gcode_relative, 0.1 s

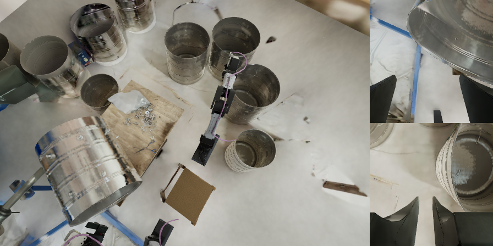R 88 -814 54, 17 -60 -78, -96 -26 0, 18. L 275 352 305, 83 -2 -56, -2 -100 0, 87. Camera -9 -16 1324, 14 -27 -95, -88 -48 0

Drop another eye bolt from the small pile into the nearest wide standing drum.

T1 G91 G1 X24.6 Y17.5 Z5.0 A0.3 B0.0 C3.0 S17.7
